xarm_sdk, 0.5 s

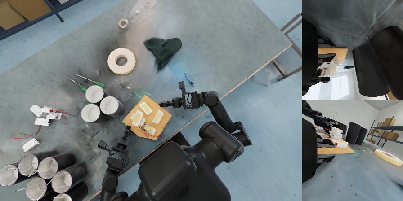R 285 -190 25, 49 79 -37, 13 -49 -86, 23. L 288 80 23, 58 -68 -45, 10 -49 86, 19. Camera 188 -40 928, 18 -12 -98, -59 -81 -1
right.set_servo_cartesian([285.3, -189.8, 24.8, -113.2, -19.8, -23.6])
right.set_gripper_position(180)
left.set_servo_cartesian([288.4, 80.1, 23.0, 117.6, -12.7, 33.7])
left.set_gripper_position(155)

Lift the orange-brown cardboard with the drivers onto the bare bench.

right.set_servo_cartesian([288.7, -207.4, 36.1, -112.9, -19.4, -23.8])
right.set_gripper_position(297)
left.set_servo_cartesian([286.1, 101.8, 34.3, 117.5, -12.6, 33.9])
left.set_gripper_position(268)
